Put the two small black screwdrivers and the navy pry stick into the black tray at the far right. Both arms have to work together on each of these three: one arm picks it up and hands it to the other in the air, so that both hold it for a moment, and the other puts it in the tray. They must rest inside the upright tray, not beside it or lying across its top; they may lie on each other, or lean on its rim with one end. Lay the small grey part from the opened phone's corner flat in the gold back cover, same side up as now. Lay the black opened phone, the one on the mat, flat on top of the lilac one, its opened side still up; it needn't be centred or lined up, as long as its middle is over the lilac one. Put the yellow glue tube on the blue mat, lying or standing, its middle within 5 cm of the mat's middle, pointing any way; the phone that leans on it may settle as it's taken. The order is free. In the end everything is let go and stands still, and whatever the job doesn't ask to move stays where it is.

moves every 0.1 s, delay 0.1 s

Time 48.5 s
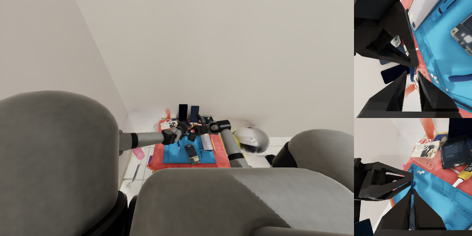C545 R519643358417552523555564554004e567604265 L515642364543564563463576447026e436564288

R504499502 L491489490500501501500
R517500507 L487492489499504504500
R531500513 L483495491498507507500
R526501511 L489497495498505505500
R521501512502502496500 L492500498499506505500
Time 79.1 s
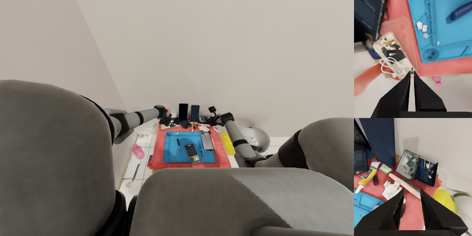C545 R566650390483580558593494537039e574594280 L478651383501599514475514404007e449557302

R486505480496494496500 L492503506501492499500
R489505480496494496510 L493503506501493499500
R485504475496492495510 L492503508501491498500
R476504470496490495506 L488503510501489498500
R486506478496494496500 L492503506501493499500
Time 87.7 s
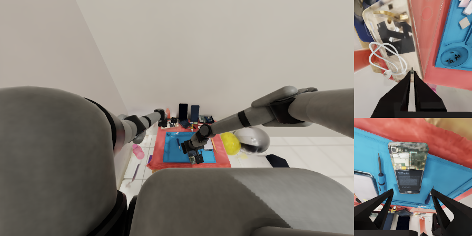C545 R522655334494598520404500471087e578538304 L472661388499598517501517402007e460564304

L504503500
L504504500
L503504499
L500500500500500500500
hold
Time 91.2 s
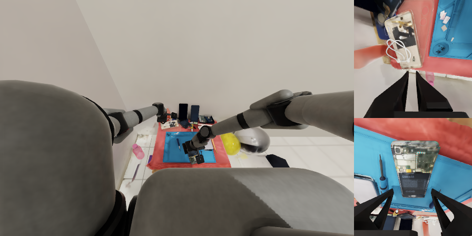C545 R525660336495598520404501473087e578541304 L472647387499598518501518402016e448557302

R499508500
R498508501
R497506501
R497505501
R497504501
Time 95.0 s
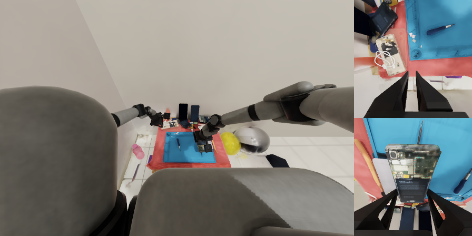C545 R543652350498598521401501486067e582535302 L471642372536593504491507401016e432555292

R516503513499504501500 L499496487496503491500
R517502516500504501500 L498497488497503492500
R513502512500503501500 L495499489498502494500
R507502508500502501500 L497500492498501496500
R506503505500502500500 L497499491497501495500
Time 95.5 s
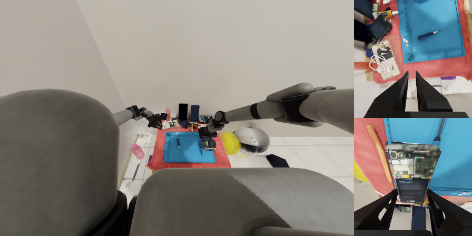C545 R551652357499598521400500493067e583536302 L472640367548588497487504401016e429555289

R504503504 L498497491498502493500
R503502505 L495498491498501494500
R503502505500501500500 L494500491497501496500
R502502504 L497499492498501496500
R499502502 L498498493498501495500
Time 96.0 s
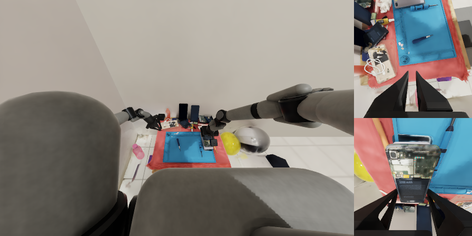C545 R555653360500598521400501496067e583537302 L471639363556583492484502401016e427556287

R497502501 L497498492498501495500
R496502500 L497499494499501496500
R497502499 L497500497
R497501500 L498501499
R497501499
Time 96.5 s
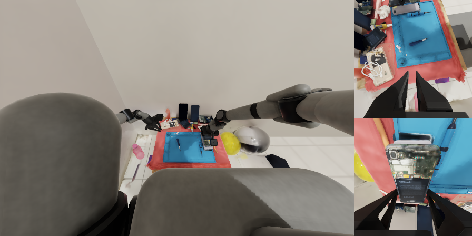C545 R555653360500598520400501496067e582537302 L471638360560579490482501402016e426557286

R497501500
R498501500
R498501500
hold
hold
hold
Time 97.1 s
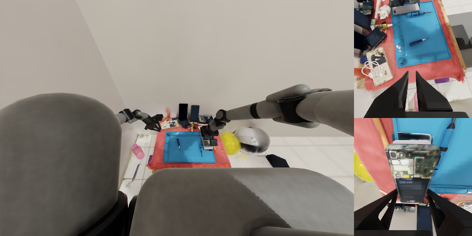C545 R555653360500598520400501496067e582538302 L471638360560579490482501402016e426557286

hold
R500504499
R500507499
R500509499500500501500
R501508501
R503508502
R502507502
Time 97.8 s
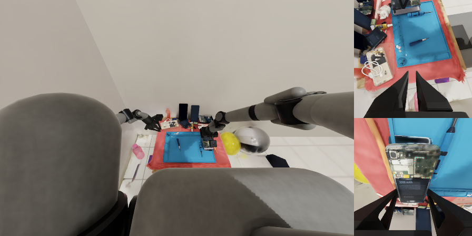C545 R554656359498598520400500495067e582540302 L471638360560579490482501402016e426557286

R501507502
R501507502
R502506502
R502505501
R502504502
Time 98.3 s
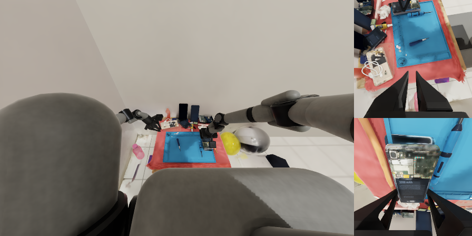C545 R554658359498598520400499495067e581542303 L471638360560579490482501402016e426557286

R502503502
R502504502
R502504502
R502504501
R502504501
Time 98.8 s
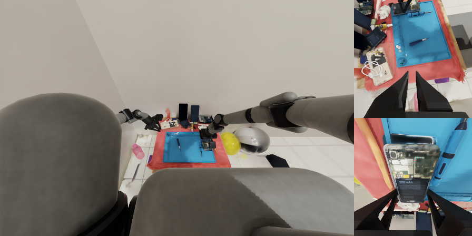C545 R554660359498598520400499495067e580543303 L471638360560579490482501402016e426557286

R503504502
R503505502
R503506501
R502506499
R500500500
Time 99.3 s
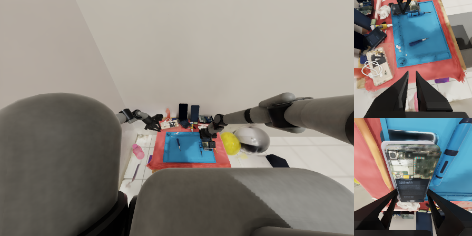C545 R554660360498598521400499495068e580544303 L471638360560579490482501402016e426557286

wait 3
R501500500
R500499499
R500500499500500500515
R501500499500500500515
R502501500500500500510
R502500500
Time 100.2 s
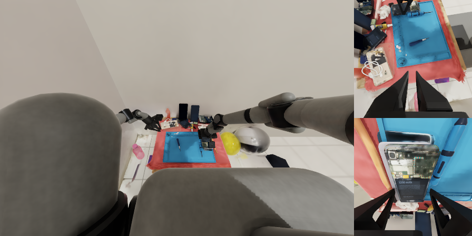C545 R553660360498598521400499494081e580544303 L471638360560579490482501402016e426557286

R503501500
R502501501
hold
R502496500
R501491500
R501478500
R501468499
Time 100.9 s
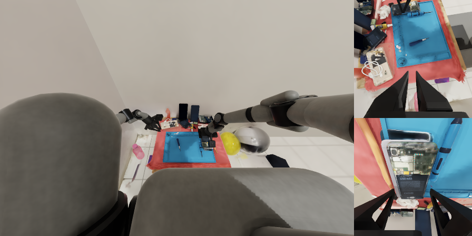C545 R553657360497598521400498494081e581542303 L471638360560579490482501402016e426557286

R503478501
R504493503
R503503498
R502504497
R502503498
R502504498
R502503498
R501502499
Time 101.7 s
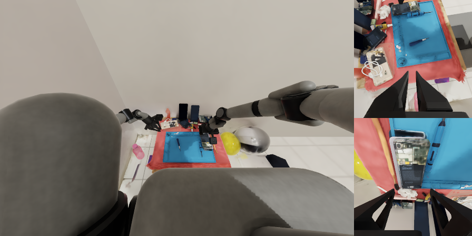C545 R553649361497598521400498494081e583535302 L471638360560579490482501402016e426557286

R501502500
hold
hold
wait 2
R500501500500507501500
R500501500500514503500
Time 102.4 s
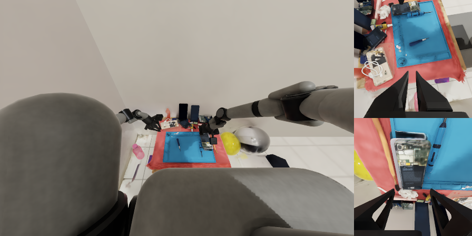C545 R554650361498598521400499496081e584536302 L471638360560579490482501402016e426557286

R499500500500527506500
R498500501500537509500
R499501499499542510500
R501502497498544510500
R500502497499545510500
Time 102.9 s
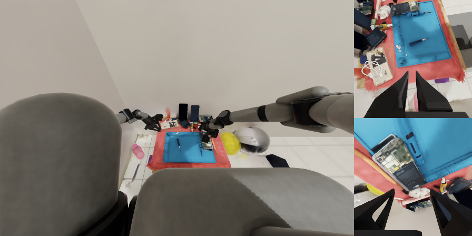C545 R554650361498598521416487553081e590538299 L471638360560579490482501402016e426557286

R499501499499545510500
R499501498498544510500
R499501498499545510500
R498502498500545510500
R496503497500544511500
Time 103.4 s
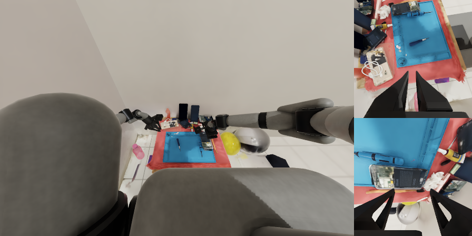C545 R555649361499598521488479597081e594545296 L471638360560579490482501402016e426557286

R497503497499531508500
R498503497499518504500
R499501500500515503500
R496499503501515504500
R495499502501514504500
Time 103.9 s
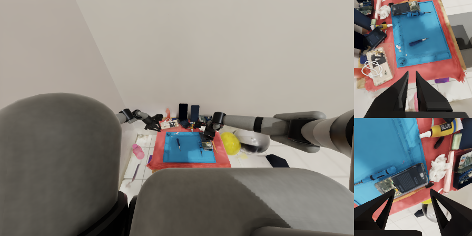C545 R555650360499598520536482591081e595554294 L471638360560579490482501402016e426557286

R495501500501514503500
R495501502501515504494
R492501504501515505494
R492501505502515504493
R491502504502515504500
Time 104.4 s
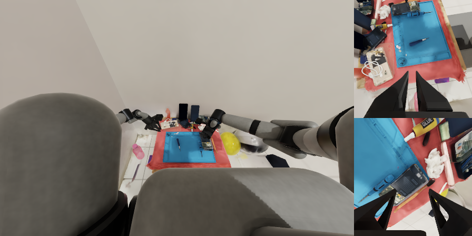C545 R554650362498598522561484577074e593563292 L471638360560579490482501402016e426557286

R485503508503516506491
R481504514504517507493
R478505516505517508489
R478507515505517508493e471538492
R480508515504517507489e467537491
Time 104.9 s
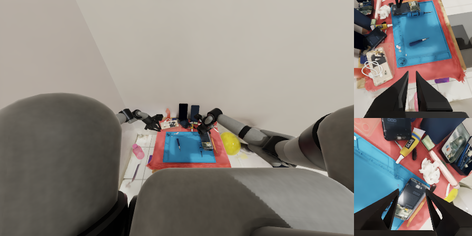C545 R547651369494595530583489554059e586576290 L471638360560579490482501402016e426557286

R478507515505517507493
R477505516505517507489
R480504518505517507493
R481504518505516507489e457520495
R483503516505514506493e458517494
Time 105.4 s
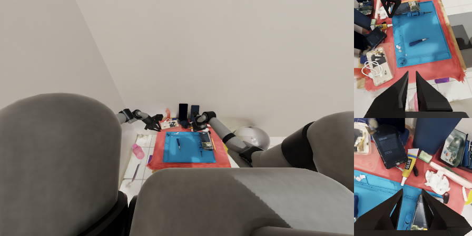C545 R538653377493591540597496525041e569589287 L471638360560579490482501402016e426557286

R483504509503510505500
R487503508503508504500
R495500510503509502500
R498501509502508501500e475504498
R495502506502506501500e475504497
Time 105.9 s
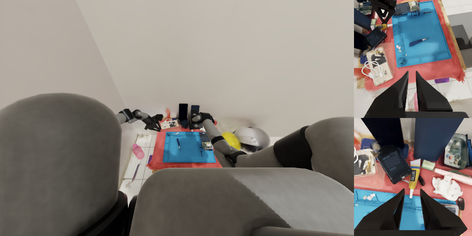C545 R532654383493588547600503508035e556593286 L471638360560579490482501402016e426557286

R491501505502505503500
R496500504501503502500
R501500505501504501500
R501501506501505500500e480500499
R498500506502505500500e477500498
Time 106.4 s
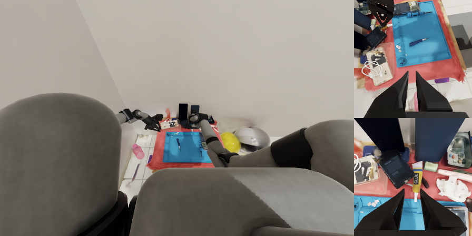C545 R529655385494587549600506501035e548594285 L471638360560579490482501402016e426557286

R493499502501502502500
R498499501
R503498502
R504498502
R504498502
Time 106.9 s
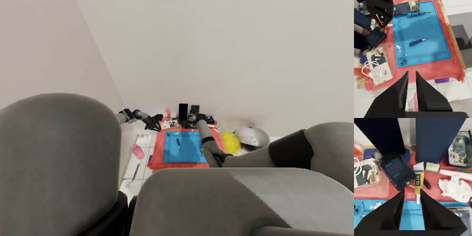C545 R527655385494587550600508498035e543593285 L471638360560579490482501402016e426557286

R502500501
hold
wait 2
R503503499
R504506499
R505508498
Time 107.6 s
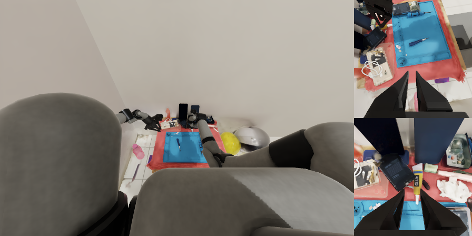C545 R528655386495586550600507498035e543594285 L471638360560579490482501402016e426557286

R503506499e490502497
R503508497e488502496
R498507496499499501500
R499506498
R501505499
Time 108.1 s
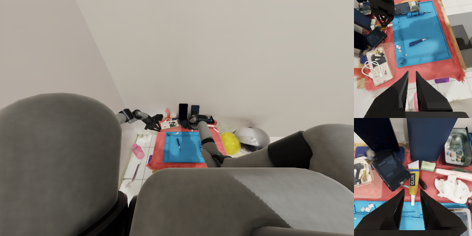C545 R531658385495587550600507499035e541594284 L471638360560579490482501402016e426557286

R501506499e491501497
R501508498e490501497
R497508497
R498507499
R499507501
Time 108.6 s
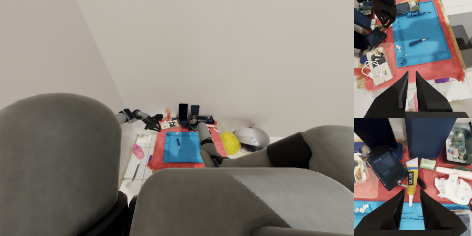C545 R532661384495587550600506499035e540594283 L471638360560579490482501402016e426557286

R498507499
R498505500
R498503501
R498503500e492500500
R500500500
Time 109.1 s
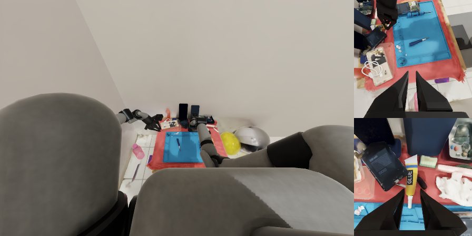C545 R532663384495587549600506499035e540594283 L471638360560579490482501402016e426557286

R500500500500500500500
hold
hold
R499501499500500500494
R499501499500500500494
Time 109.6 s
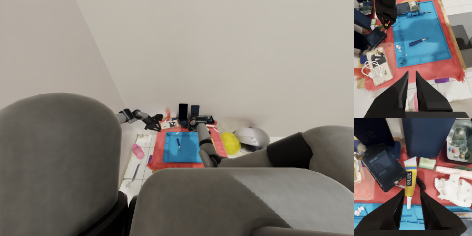C545 R532663384495587550600506499034e538594283 L471638360560579490482501402016e426557286

R500501500500500500488
R500501500500500500488
R500501500500500500488
R500501500500500500488
R500501500500500500489
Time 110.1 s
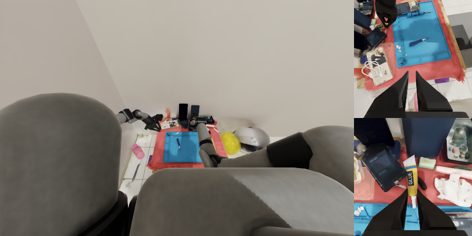C545 R532663384495587550600506499019e538594283 L471638360561579490482501402016e426557286

R500501500500500500490
R500501500500500500494
R500501500500500500494
R500501500500500500494
R500501500500500500504
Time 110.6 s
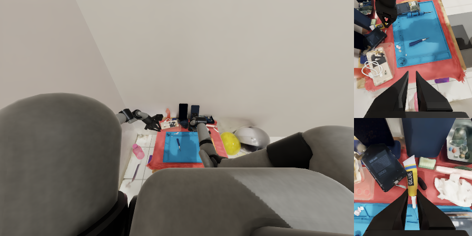C545 R532663384495587550600506499018e538594283 L471638360561579490482501402016e426557286

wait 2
R500500500
R501499499
R502497499
R502496499
R502495498
R502495495
R503496490
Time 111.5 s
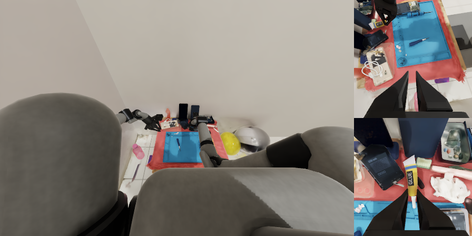C545 R534660383496587550600505499018e539596281 L471638360561579490482501402016e426557286

R502496487
R499492480
R497489475500498501500
R493492469500494501500
R495500479499495501500e507510481 Le500500500
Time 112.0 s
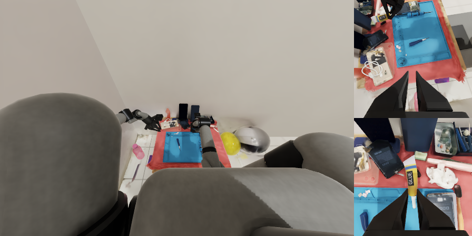C545 R535654375495586550600505501018e540600273 L471638360561579490482501402016e426557286

R498506490e505504494 Le500500500
R495501484499495501500
R495497486500495500500
R492500479500491501500
R487504470500486501500
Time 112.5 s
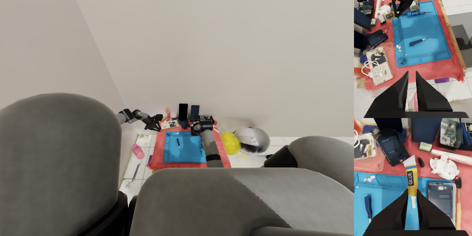C545 R533653367491587549599505510018e545604265 L470638360561579490482501402016e426557286

R490505473500489501500
R491507471499489501500
R487502471499486501500
R488502474499488501500
R493504478499491500500
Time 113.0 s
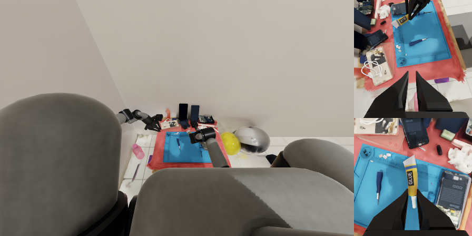C545 R528654353480587546595506531018e557607255 L470638360561579490482501402016e426557286

R492503480500491501500
R491502483500492501500
R494502487500494501500
R493500490500495502500
R494500493500496501500
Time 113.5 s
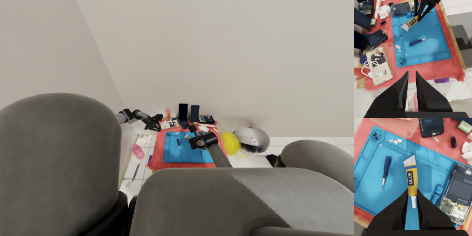C545 R526655345475587542590505543018e564607250 L470638360561579490482501402016e426557286

R493500493500496501500
R493500493500496502500
R494500493500496502500
R494501492500496501500
R494500495
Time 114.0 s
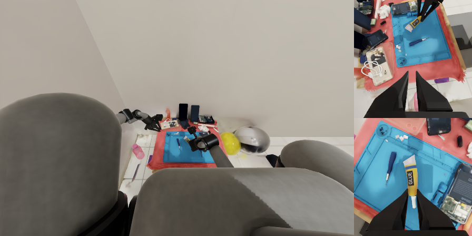C545 R524655341472587541588506548018e567606249 L470638360561579490482501402016e426557286

R495500498
R496499500
R496499500
R496500500
R496500500
R497500500
hold
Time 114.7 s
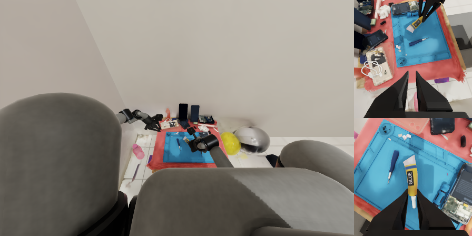C545 R524655341471587540587506549018e568606249 L470638360561579490482501402016e426557286

hold
hold
R500503500
R500506500
R500509499
R501512497499501500500
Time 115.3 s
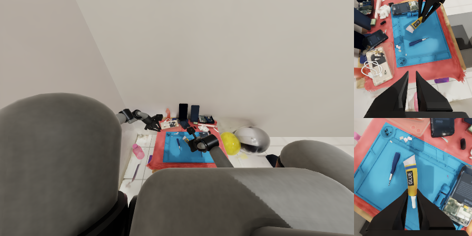C545 R523655341470586541587506550018e568606248 L470638360561579490482501402016e426557286

R501512498
R502511498
R503509500
R503509501
R504509500
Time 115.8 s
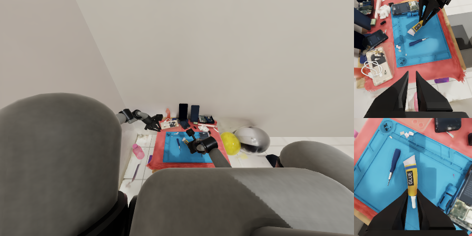C545 R522659340469586541586507550019e567606247 L470638360561579490482501402016e426557286

R504508500
R504507501
R504508500
R504507500
R504507500
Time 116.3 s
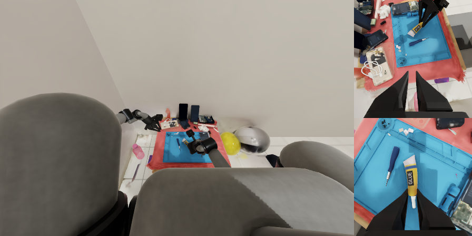C545 R522661340469586541586507550019e567606247 L470638360561579490482501402016e426557286

R503507500
R503507500
R503507500
R504508500
R504508500
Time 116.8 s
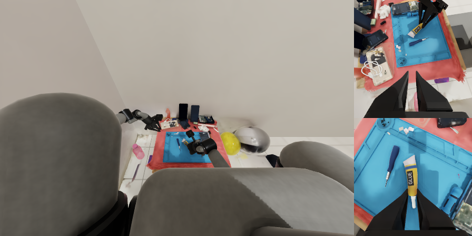C545 R522662340469586541586507550019e567607247 L470638360561579490482501402016e426557286

R505509499
R500500500500500500500
R500500500
hold
R502502500
R502501500
R502500500
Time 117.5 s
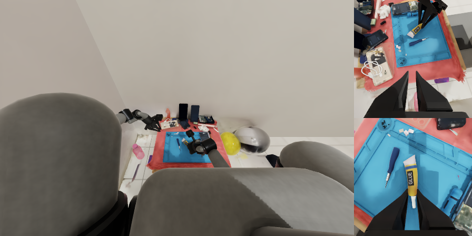C545 R521662341469585541586508550018e567607247 L470638360561579490482501402016e426557286

R501500500500500500518
R501500500500500500518
R501501501500500500511
hold
R501502500
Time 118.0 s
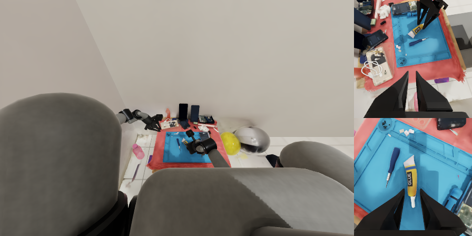C545 R521661341468585541586508550035e567607247 L470638360561579490482501402016e426557286

hold
hold
R501495500
R501489500
R502475500
R502465499
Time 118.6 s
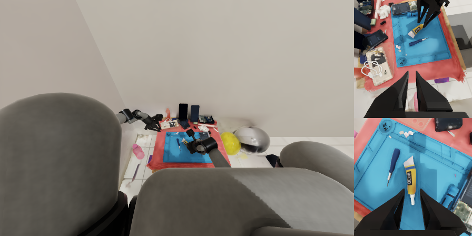C545 R522658340469586541587508549035e567606247 L470638360561579490482501402016e426557286

R502459499
R504462497
R503480496
R500495499
R498502498
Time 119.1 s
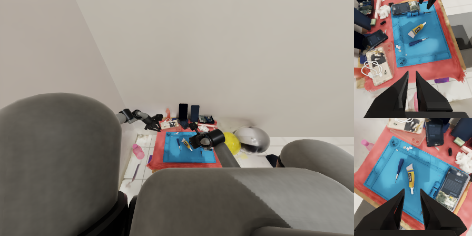C545 R524642340469585542587507549035e570606249 L470638360561579490482501402016e426557286

R498502498
R498503497
R499503498
R499502499
R500502499
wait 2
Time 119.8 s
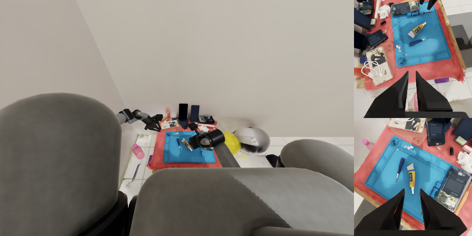C545 R524642340469585541586508550035e570606249 L470638360561579490482501402016e426557286

hold
hold
hold
hold
hold
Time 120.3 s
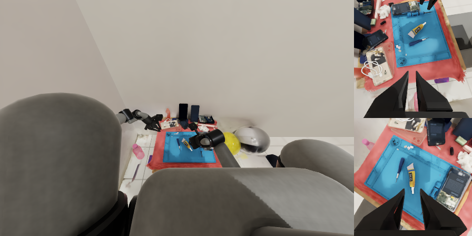C545 R524642340469586541586508550035e570606249 L470638360561579490482501402016e426557286

hold
hold
hold
hold
hold
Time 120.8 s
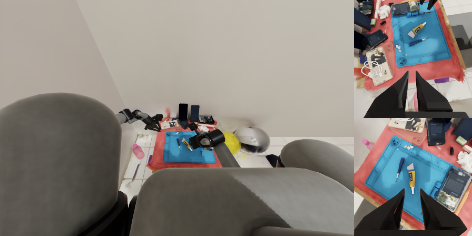C545 R524642340469586541586508550035e570606249 L470638360561579490482501402016e426557286

done
